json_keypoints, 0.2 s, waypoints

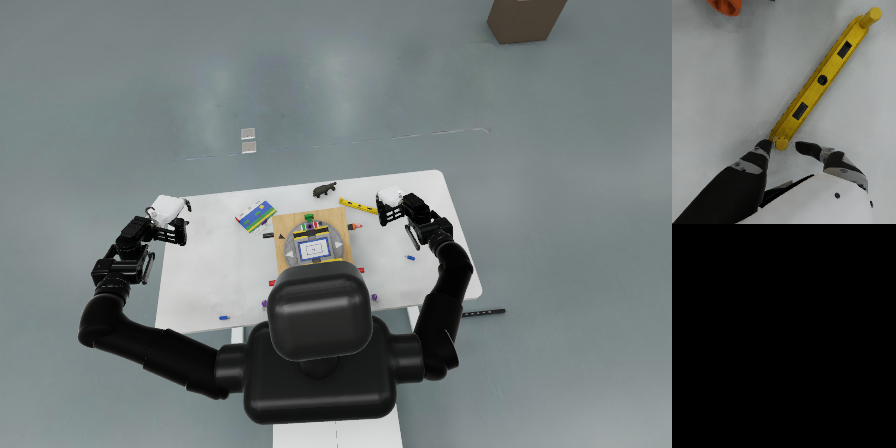R 576 -238 26, 7 32 -94, 97 21 14, 21, tips -3 143 198, -3 168 211, -20 118 166, -41 123 160, -62 131 156. L 512 415 174, 27 -25 -93, 92 -20 32, 31, tips 13 117 202, 14 168 216, 27 115 170, 49 119 164, 70 124 158. Camera -108 -35 1151, 49 -3 -87, -8 -100 -1
{"right": {"points": [567.7, -277.4, 138.8, 556.2, -242.8, 22.7, 596.0, -234.1, 28.6], "thumb": [-3.3, 142.9, 197.8], "index": [-3.2, 168.2, 211.5], "middle": [-19.5, 118.0, 166.2], "ring": [-41.2, 123.4, 160.2], "little": [-62.4, 131.0, 156.1]}, "left": {"points": [479.5, 444.9, 285.3, 535.5, 409.8, 181.9, 488.2, 420.3, 165.4], "thumb": [13.2, 116.6, 202.0], "index": [14.2, 168.0, 215.7], "middle": [26.8, 115.4, 169.8], "ring": [48.8, 119.4, 163.8], "little": [70.2, 124.5, 157.8]}}

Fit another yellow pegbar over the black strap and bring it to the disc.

{"right": {"points": [569.0, -275.9, 134.7, 558.6, -241.2, 18.7, 595.7, -233.0, 24.2], "thumb": [-3.3, 142.4, 198.1], "index": [-3.1, 168.4, 211.5], "middle": [-19.5, 118.0, 166.1]}, "left": {"points": [479.5, 445.1, 285.3, 535.1, 410.1, 181.8, 488.6, 420.3, 165.6], "thumb": [13.2, 116.4, 202.0], "index": [14.2, 168.6, 215.7], "ring": [48.7, 119.4, 163.7]}}
